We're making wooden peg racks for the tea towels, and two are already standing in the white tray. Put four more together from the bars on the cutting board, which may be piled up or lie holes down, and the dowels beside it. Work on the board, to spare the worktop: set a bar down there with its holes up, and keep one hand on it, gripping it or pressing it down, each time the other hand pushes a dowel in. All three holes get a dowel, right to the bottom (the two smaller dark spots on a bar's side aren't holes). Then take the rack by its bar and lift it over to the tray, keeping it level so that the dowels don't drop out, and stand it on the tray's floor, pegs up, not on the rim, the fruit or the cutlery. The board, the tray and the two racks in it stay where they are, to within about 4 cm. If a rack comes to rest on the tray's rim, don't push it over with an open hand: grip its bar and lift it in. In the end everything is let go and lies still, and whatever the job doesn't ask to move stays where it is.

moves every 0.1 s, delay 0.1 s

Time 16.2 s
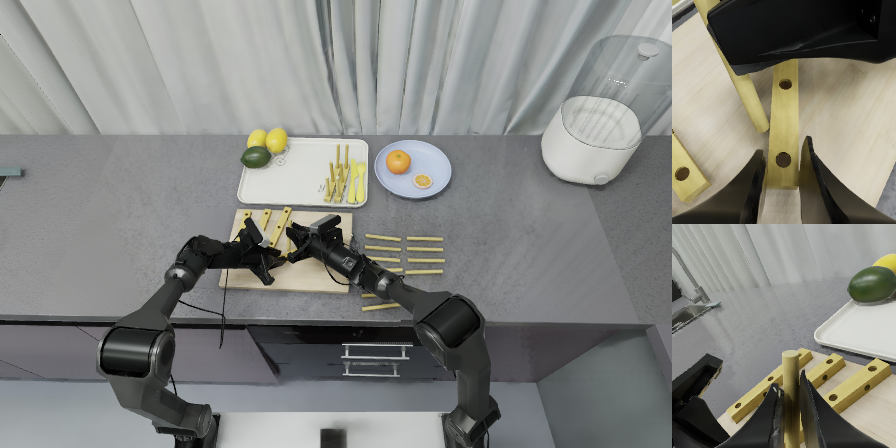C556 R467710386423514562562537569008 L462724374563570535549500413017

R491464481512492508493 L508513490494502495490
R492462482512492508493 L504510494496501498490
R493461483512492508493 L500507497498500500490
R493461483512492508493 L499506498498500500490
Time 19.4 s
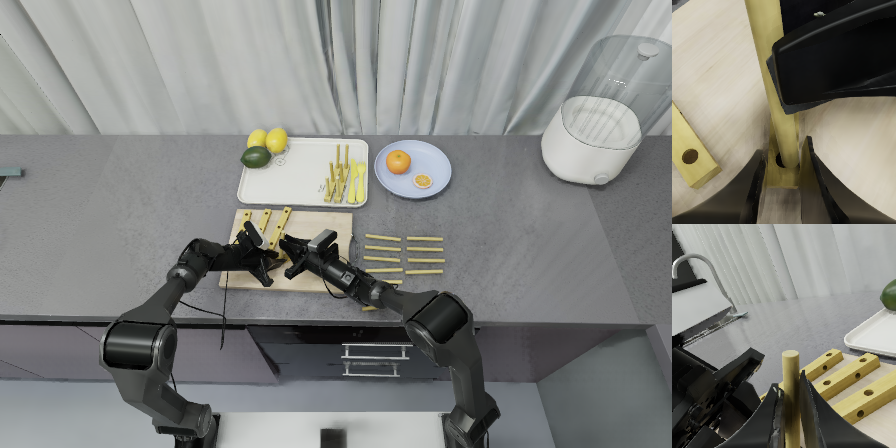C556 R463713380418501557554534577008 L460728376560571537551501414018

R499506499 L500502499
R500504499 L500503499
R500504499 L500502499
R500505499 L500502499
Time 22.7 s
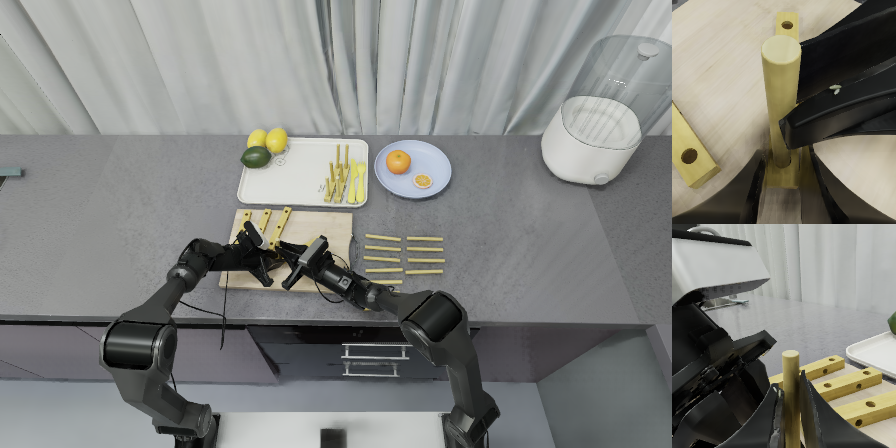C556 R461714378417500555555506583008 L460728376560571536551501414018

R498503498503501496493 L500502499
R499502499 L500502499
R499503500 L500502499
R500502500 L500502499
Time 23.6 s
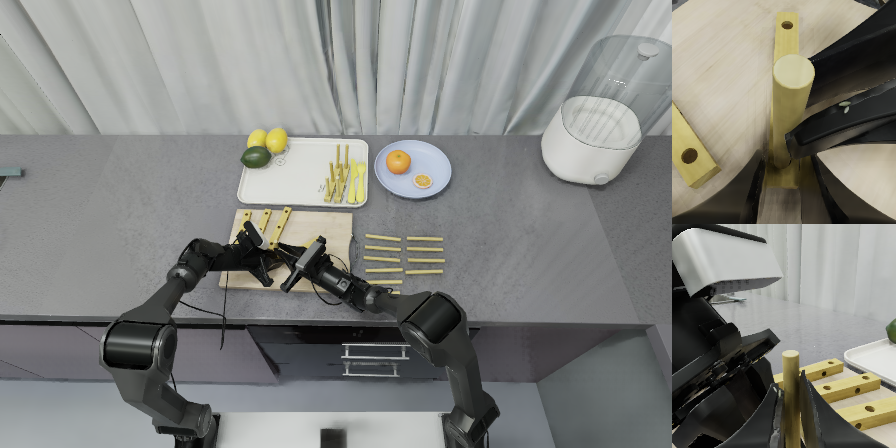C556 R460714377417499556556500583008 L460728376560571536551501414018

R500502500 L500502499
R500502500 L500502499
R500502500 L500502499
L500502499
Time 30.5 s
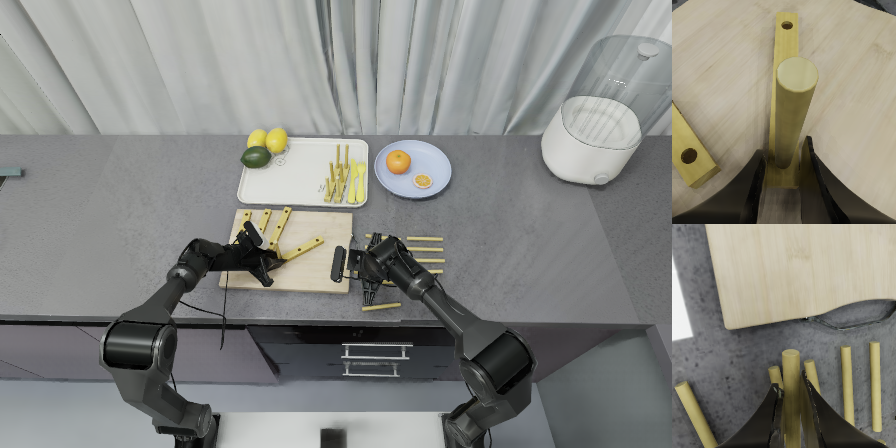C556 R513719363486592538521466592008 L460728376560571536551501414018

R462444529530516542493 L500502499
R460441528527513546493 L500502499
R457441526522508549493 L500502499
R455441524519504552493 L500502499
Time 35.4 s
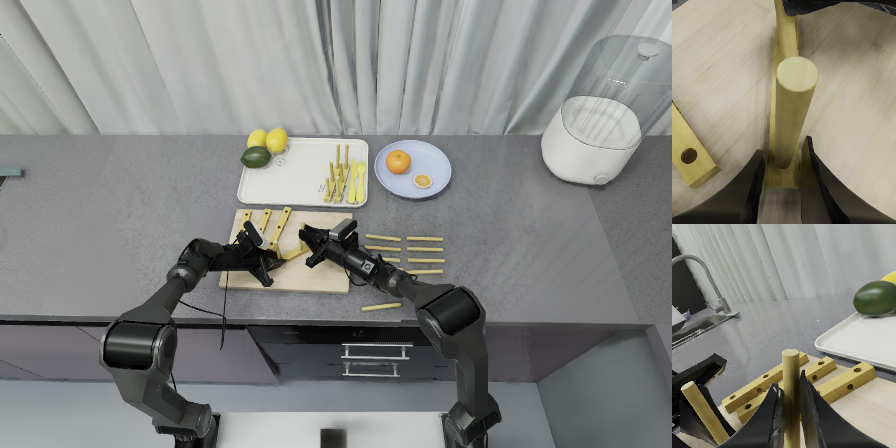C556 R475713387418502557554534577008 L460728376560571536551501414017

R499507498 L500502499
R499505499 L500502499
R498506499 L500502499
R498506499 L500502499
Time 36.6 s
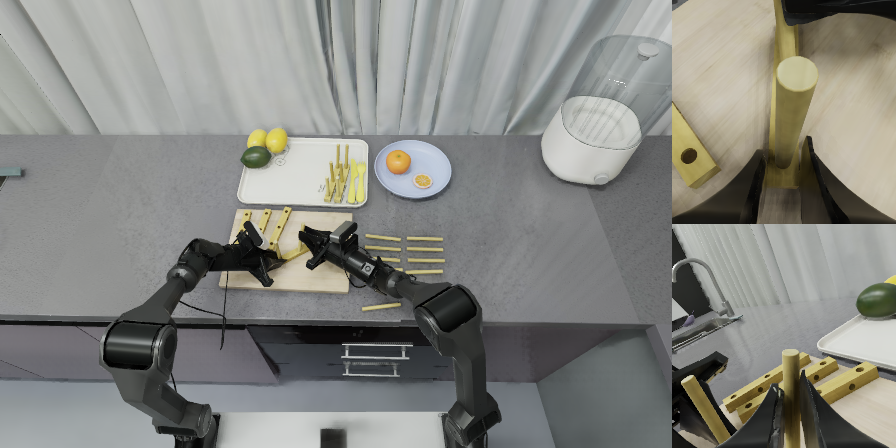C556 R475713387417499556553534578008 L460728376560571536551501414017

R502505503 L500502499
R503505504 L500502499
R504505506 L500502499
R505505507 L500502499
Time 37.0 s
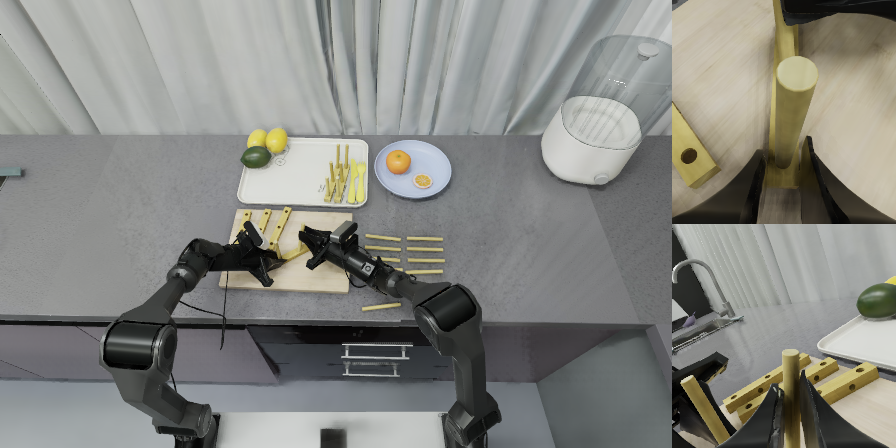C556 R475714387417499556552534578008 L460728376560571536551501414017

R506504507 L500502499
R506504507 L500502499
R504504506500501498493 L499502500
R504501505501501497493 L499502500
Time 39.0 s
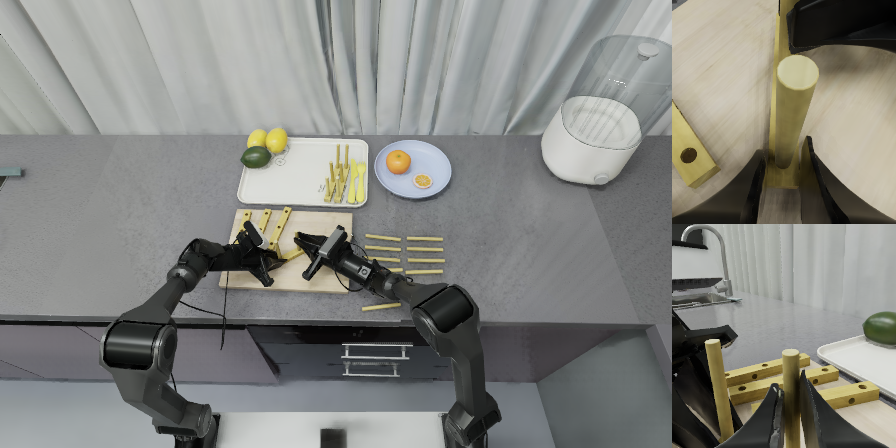C556 R472714384416499554554501584008 L460728376560571536552500415017

R501503500 L499502499
R501503501 L499502499
R501503501 L499502499
R500503500 L500502499
R500503500 L499502499
R501503500 L499502499
R501502501 L499502499
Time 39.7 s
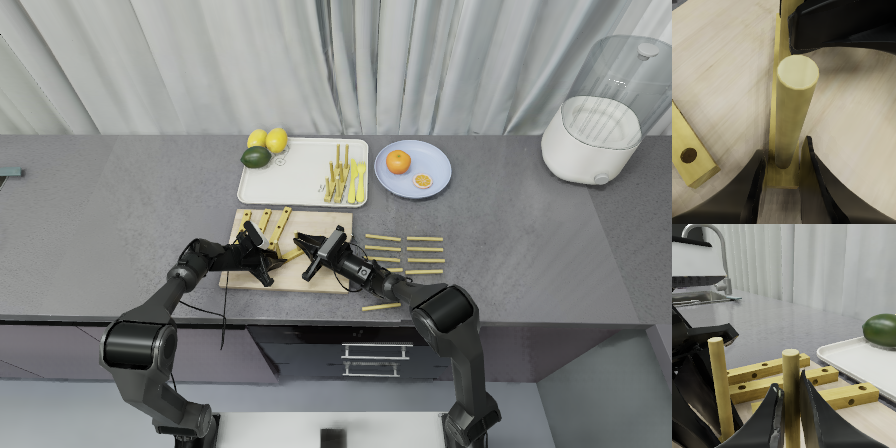C556 R472714384416499554554499584008 L460728376560571536552500415017

R501502501 L499502499
R501502500 L500502499
R500502500 L499502499
R500502500 L499502499
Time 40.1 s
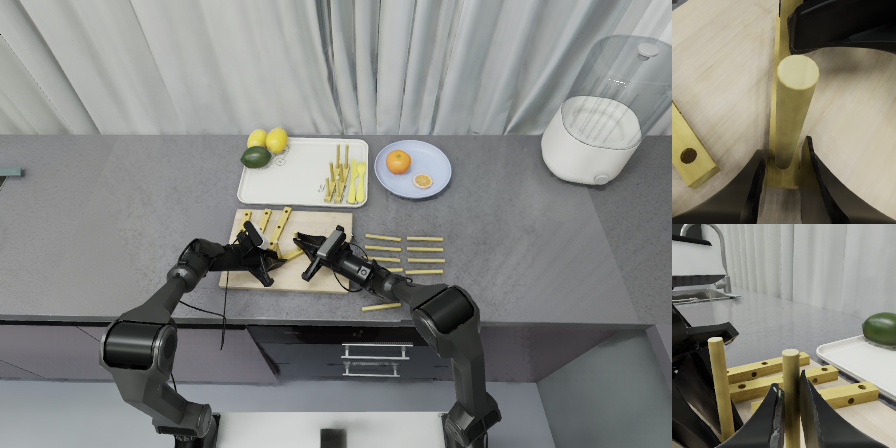C556 R471715384416500554554499584008 L460728376560571536552500414017

R500502500 L499502499
L499502499
L499502499
L499502499
L499502499
L499502499
R500501500500500500527 L499502499
R500501500500500500527 L499502499
R500498499500500500519 L499502499
R499484498503498504500 L499502499
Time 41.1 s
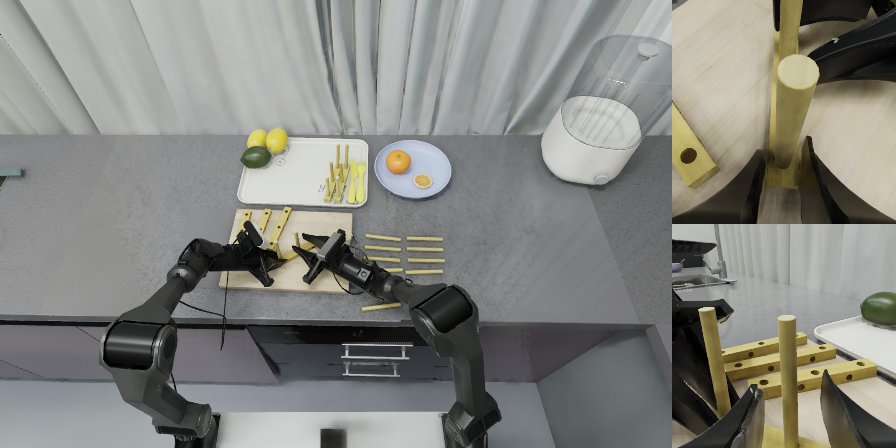C556 R472720384417507555555500583034 L460728376560571536552500414017

R504476493505497505500 L499502499
R509473488505497505500 L499502499
R522476489505502498500 L499502499
R533481493505507491500 L499502499
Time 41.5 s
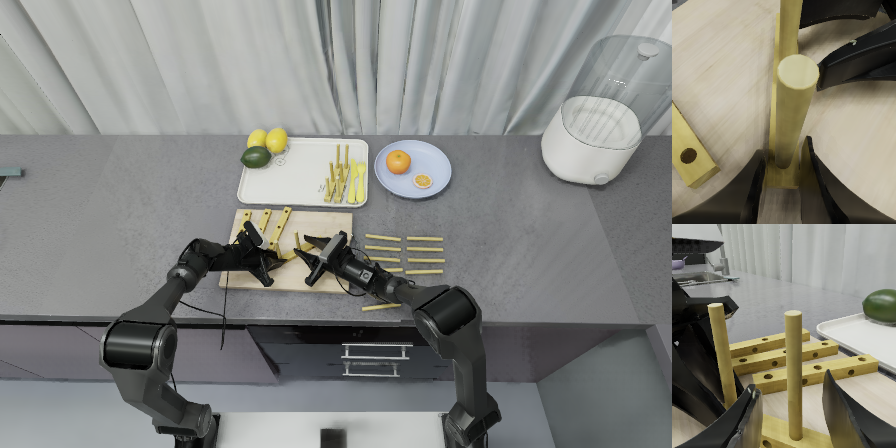C556 R475718381416507554555500584034 L460728376560571536552500414017

R542491499506513477489 L499502499
R546501503507517466489 L499502499
R546506502506516458495 L499502499
R545508499503514455500 L499502499
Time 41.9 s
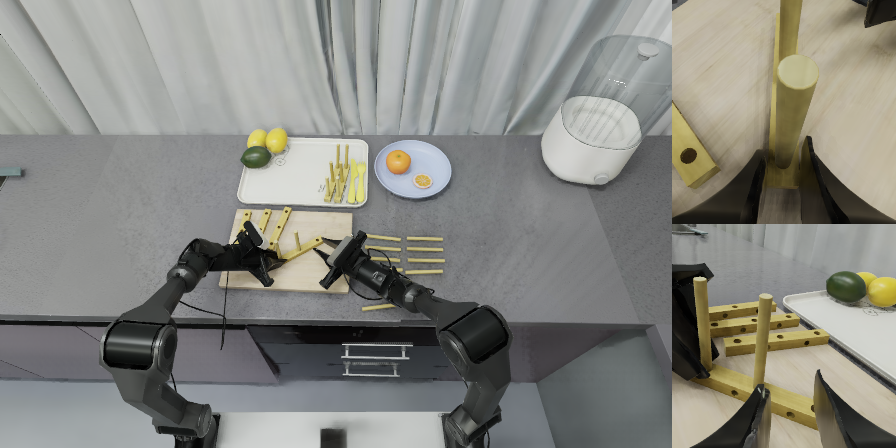C556 R488717380429527565562480576024 L460728376560571536552500414017

R543508494498509454500 L499502499
R541508492493504453500 L499502499
R539507492486499456500 L499502499
R536508490481494457500 L499502499
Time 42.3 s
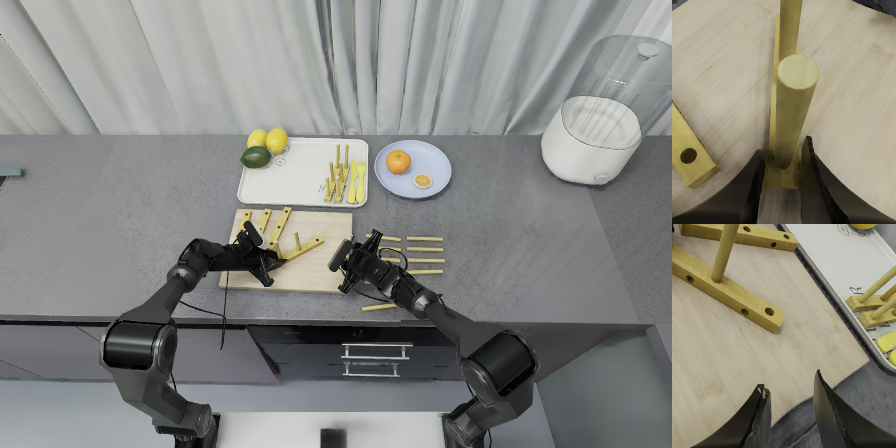C556 R503720378460560569551453572024 L460728376560571536552500414017

R534511488474490462500 L499502499
R535513490470488464500 L499502499
R534517496467486470500 L499502499
R533517500465485476500 L499502499
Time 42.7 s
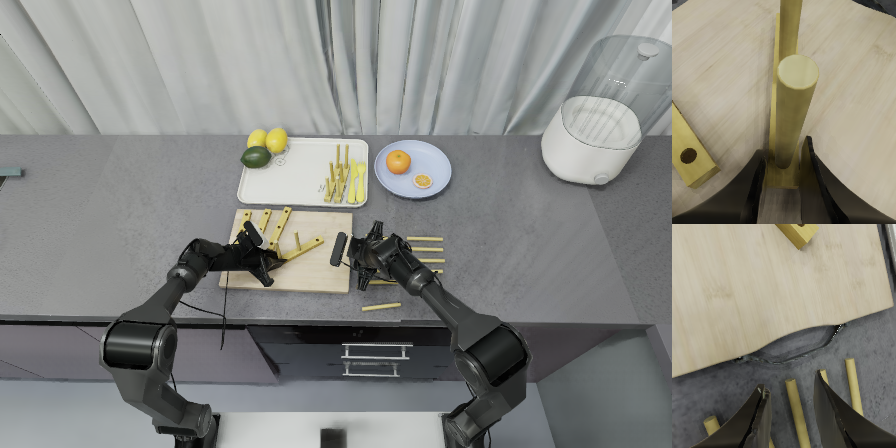C556 R512721375483588544525460588024 L460728376560571536552500414017

R526513509474490484500 L499502499
R521509514483494490500 L499502499
R514506509490497494500 L499502499
R511504502494498496500 L499502499
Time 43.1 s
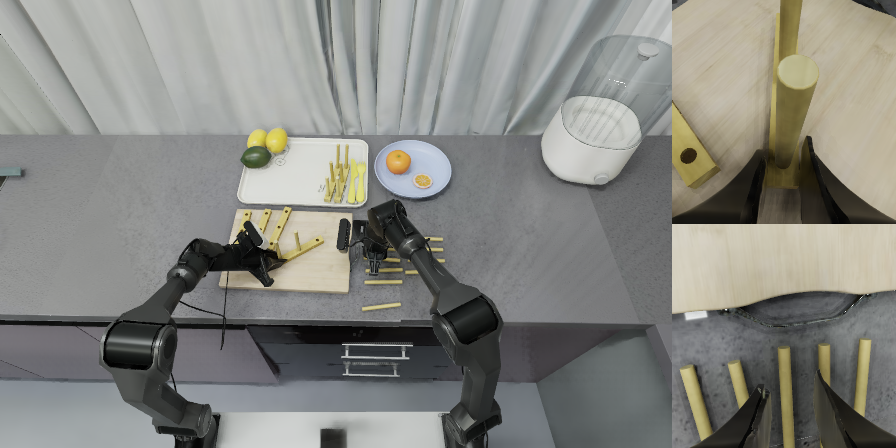C556 R519724380493598521512480597024 L460728376560571536552500414017

R508503495495499497500 L499502499
R508502494496499497500 L499502499
R508502494496499497500 L499502499
R508502494496499496500 L499502499
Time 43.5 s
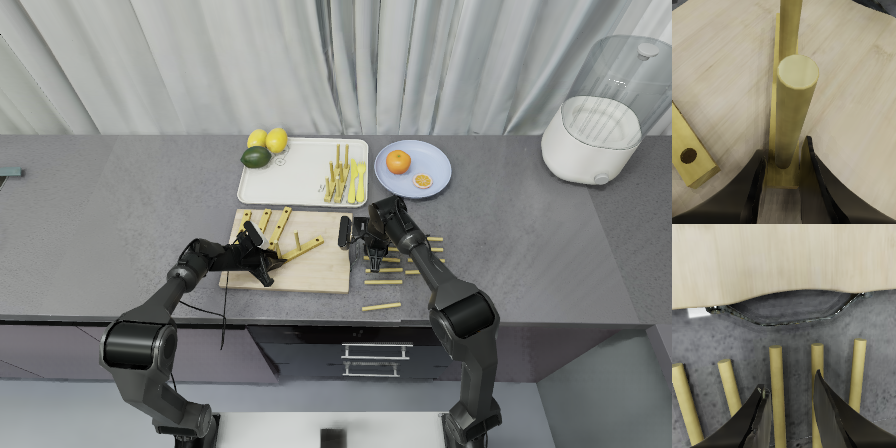C556 R519725381493598519511482598024 L460728376560571536552500414017

R507502495497500497500 L499502499
R505501497 L500502499
R503501499 L499502499
R502501500 L499502499
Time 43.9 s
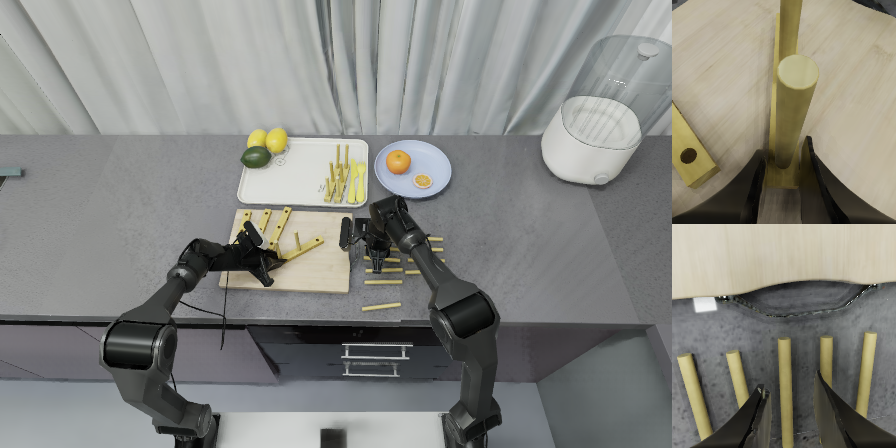C556 R520725379494598516511484598024 L460728376560571536552500414017

L499502499
L499502499
L499502499
L499502499
R501506500497500498500 L499502499
R502512499495500497500 L500502499
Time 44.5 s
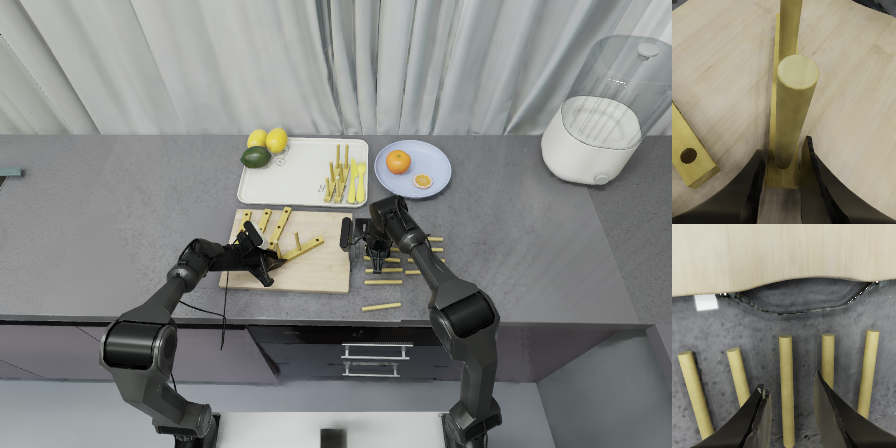C556 R520725379495599516511485598024 L460728376560571536552500414017

R502521499492500496500 L499502499
R501527500491500496500 L499502499
R501524501492500496500 L499502499
R501519501494499497500 L499502499
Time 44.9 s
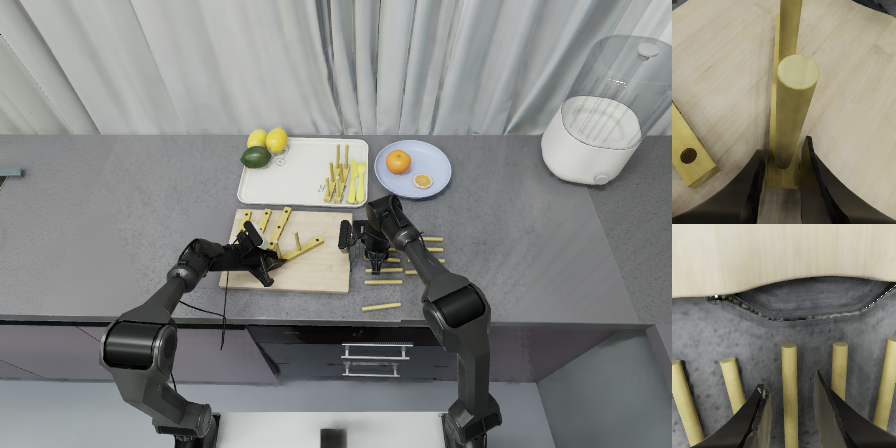C556 R521732380499600508510492599024 L460728376560571536552500414017

R501510500497499498500 L499502499
R501505499 L499502499
R501505499 L499502499
R501505499 L499502499
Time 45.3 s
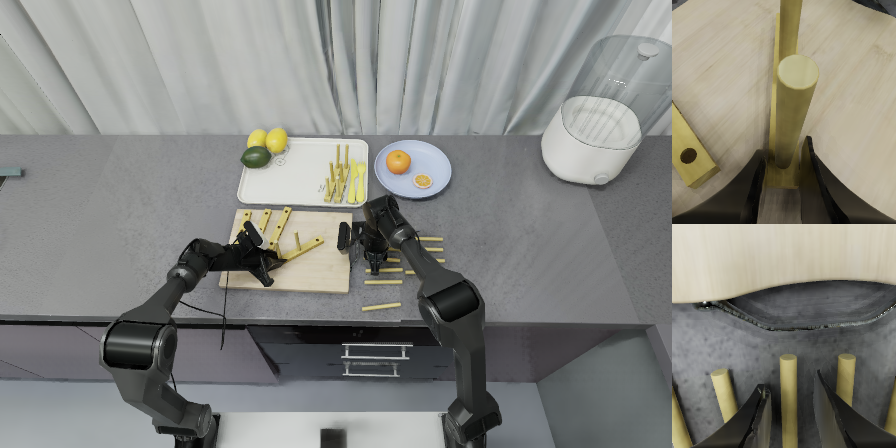C556 R520735381500600505510495599024 L460728376560571536552500414017

R501504499499500499476 L499502499
R501503499499500500477 L499502499
R501502498499500500491 L499502499
R501501498499500500493 L499502499
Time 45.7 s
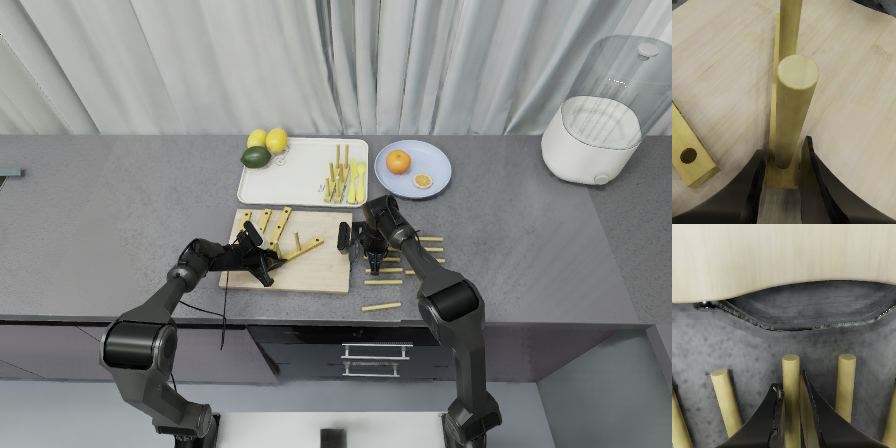C556 R520735381500600505510495599008 L460728376560571536552500414017

R501499499500500500493 L499502499
R500497500502500501493 L499502499
R500486504507502503493 L499502499
R499475507512503505493 L499502499
R496461515523511508493 L499502499
R493451522532518511493 L499502499
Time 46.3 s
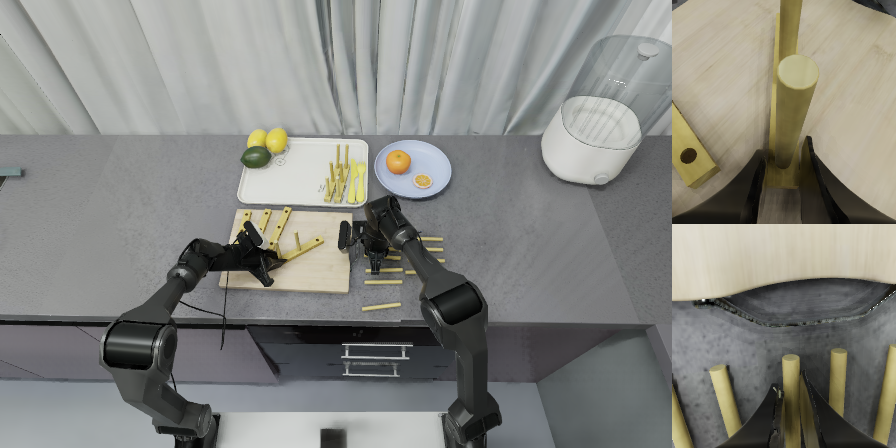C556 R521732382498599512512489599008 L460728376560571536552500414017

R485447522537522517493 L499502499
R476446520539522522493 L499502499
R470446516538519529493 L499502499
R466444515537516535493 L499502499
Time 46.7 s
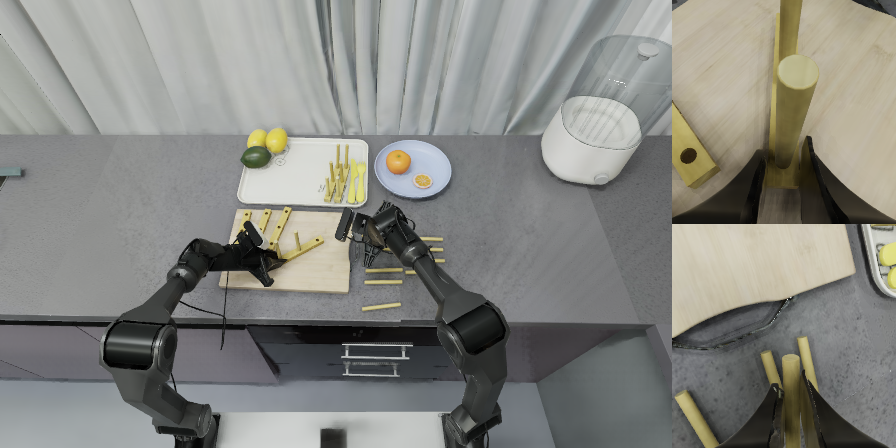C556 R518718387492588548537458583008 L460728376560571536552500414017

R464444513533510541493 L499502499
R462443512530506545493 L499502499
R460446509525500548493 L499502499
R458447505520495551493 L499502499
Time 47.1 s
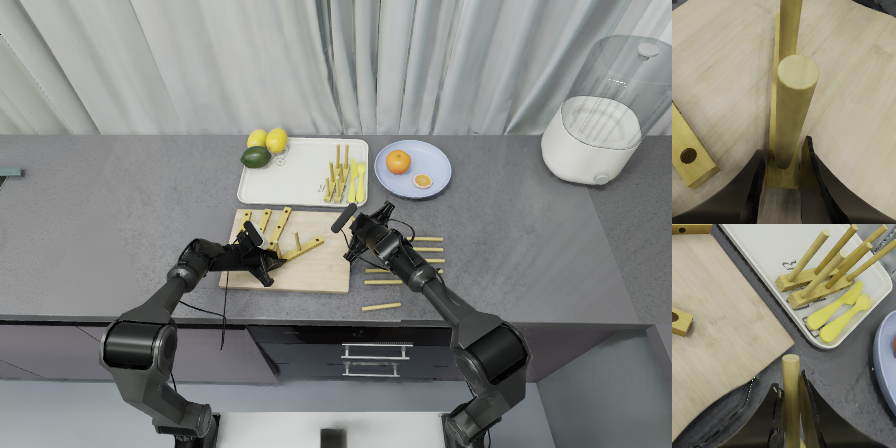C556 R509707390474562574566456560008 L460728376560571536552500414017

R464451504516492545493 L499502499
R471459501510490538493 L499502499
R470461499505486541493 L499502499
R465466496499479544493 L499502499
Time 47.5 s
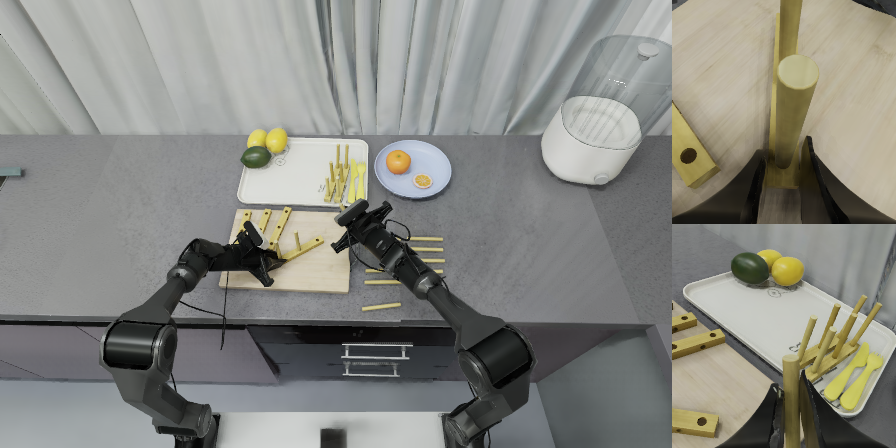C556 R501699393452536580580479557008 L460728376560571536552500414017

R463470496494474546493 L499502499
R469475499491473542493 L499502499
R475476503491474538493 L499502499
R483483505495481528493 L499502499
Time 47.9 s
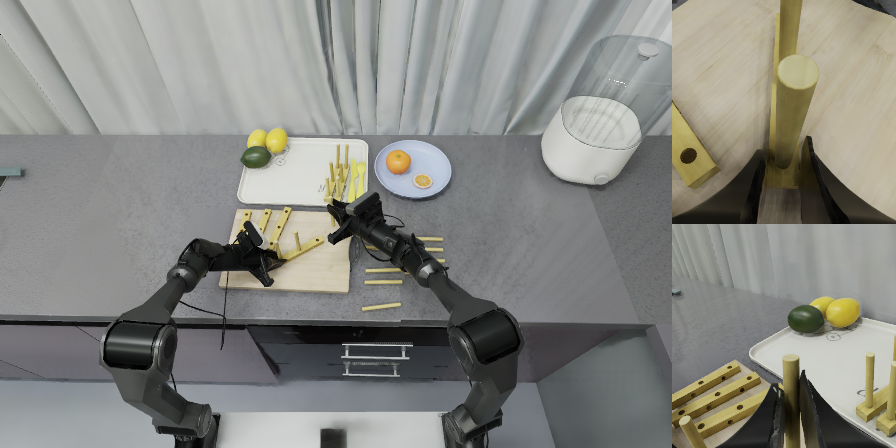C556 R492697396424514564565520573008 L460728376560571536552500414017

R489490505498488520493 L499502499
R489496499500493514493 L499502499
R488497495501495511493 L499502499
R489492493502496510493 L499502499
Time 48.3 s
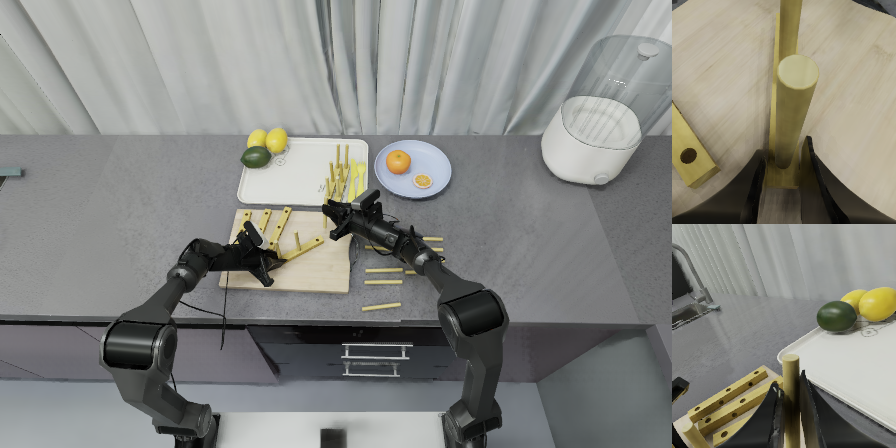C556 R489703398419511557558529576008 L460728376560571536552500414017

R490489492502497510493 L499502499
R491483491502497510493 L500502499
R493478492503497510493 L499502499
R495475493503497511493 L499502499
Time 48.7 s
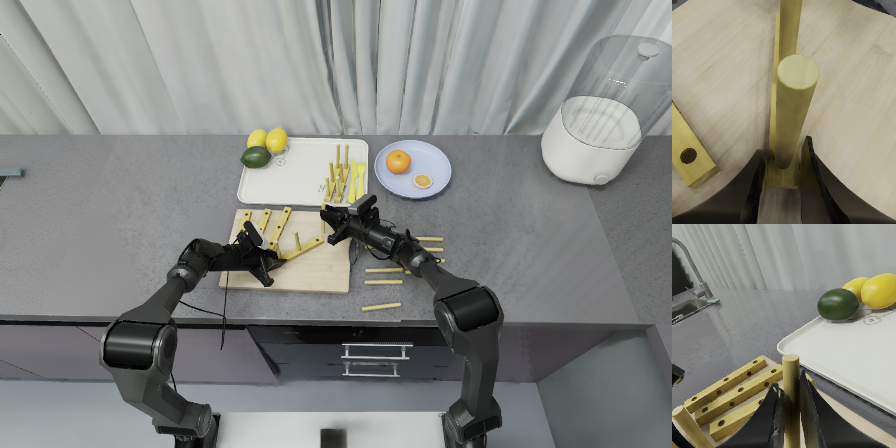C556 R488707398418512557557530576008 L460728376560571536552500414017

R495474494503497511493 L499502499
R496474494503497511493 L499502499
R496475494503498510493 L499502499
R496478495503498509493 L499502499
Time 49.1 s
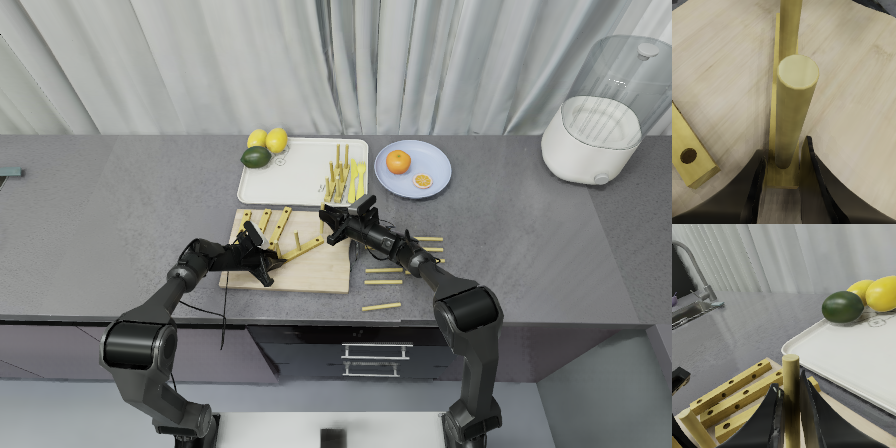C556 R487705397418509556555532577008 L460728376560571536552500414017

R497483496502498506493 L499502499
R498488496502499504493 L499502499
R499492497 L499502499
R500495499 L500502499
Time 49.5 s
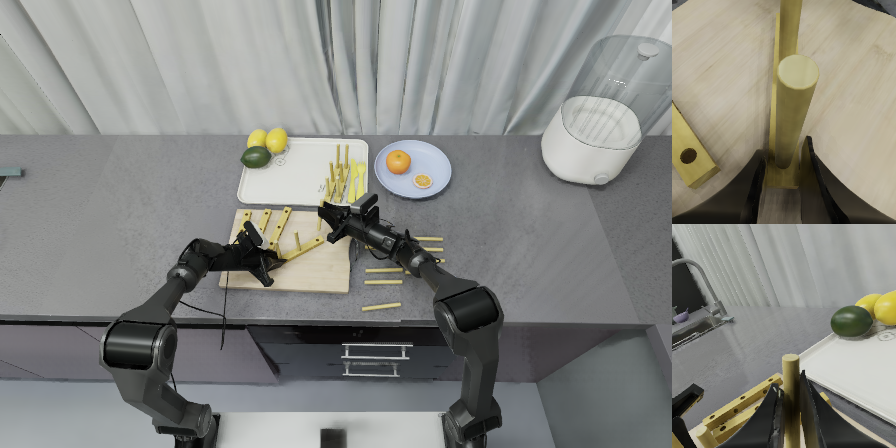C556 R487702397417504555553533578008 L460728376560571536552500414017

L499502499
L499502499
L499502499
L499502499
R500507498 L499502499
R501513497501500501493 L499502499
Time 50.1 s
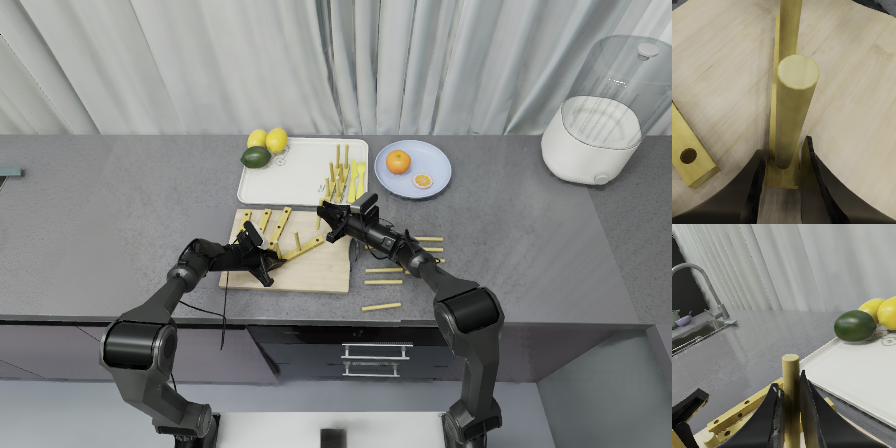C556 R486701396417503555553533578008 L460728376560571536552500414017

R500519496 L499502499
R498525496 L499502499
R498527498 L499502499
R498526499 L499502499
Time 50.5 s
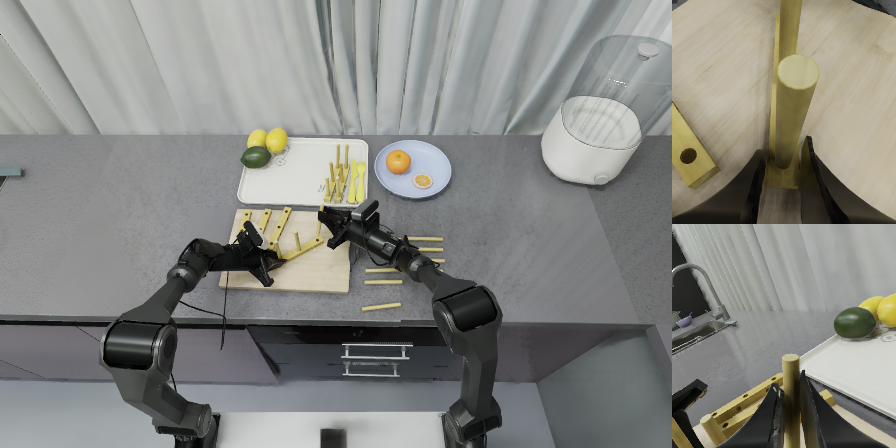C556 R487706395417501555553532579008 L460728376560571536552500414017

R499520499 L499502499
R500516500 L499502499
R500514500 L499502499
R499514500 L499502499
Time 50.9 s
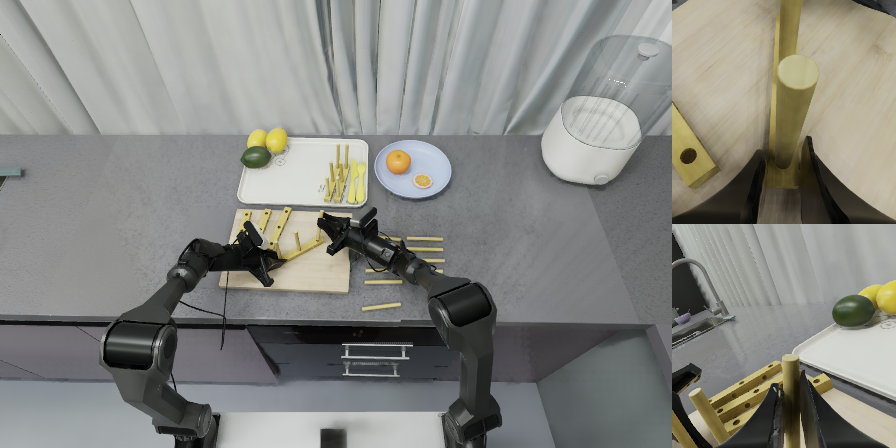C556 R486711394417501555553533579008 L460728376560571536552500414017

R499512500 L499502499
R500509499 L499502499
R499507499 L500502499
R499506499 L499502499
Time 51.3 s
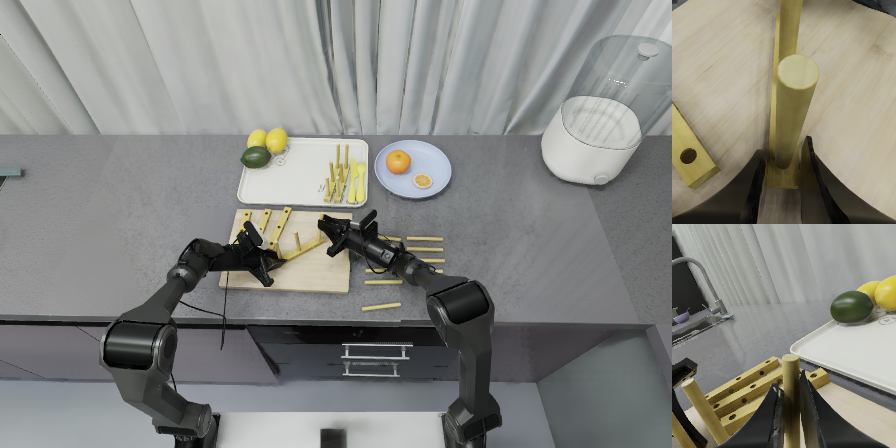C556 R486713394417501556553533578008 L460728376560571536552500414017

R499506499 L499502499
R499507499 L500502499
R499506499 L499502499
R500506500 L499502499
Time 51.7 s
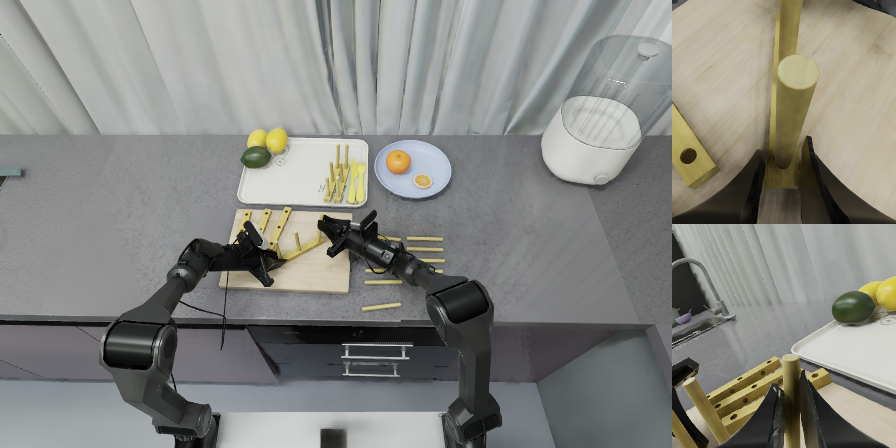C556 R486713394417500555552533579008 L460728376560571536552500414017

R500506500 L499502499
R500506500 L499502499
R501506501 L499502499
R501505501 L499502499
